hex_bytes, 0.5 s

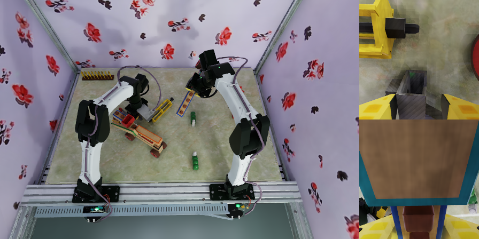R 74 701 542, -39 87 32, 82 48 -30, 31. L -195 870 510, 0 100 -2, -60 -2 -80, 42. Camera 912, 2 88 48, 100 -2 0

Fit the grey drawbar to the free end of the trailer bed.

800800800800800800FFF80680480C8058147F7FFF
